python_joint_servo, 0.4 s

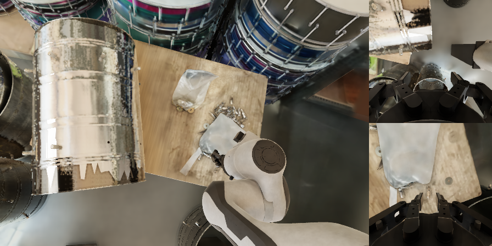R joints 10 4 -6 -157 0 161 -4, 394 -277 62, 1 -1 -100, -60 -80 0, 28. L joints -1 -42 0 -154 0 113 44, 329 302 308, 1 0 -100, -100 0 -1, 85. Camera 341 -47 834, 25 -13 -96, -3 -99 12
right.servo_j([0.182, 0.063, -0.101, -2.749, 0.000, 2.817, -0.062])
right.gripper.move(0.028)
left.servo_j([-0.017, -0.728, 0.006, -2.692, 0.006, 1.977, 0.772])
left.gripper.move(0.085)

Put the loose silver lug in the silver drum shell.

right.servo_j([0.200, 0.082, -0.118, -2.742, 0.014, 2.826, -0.075])
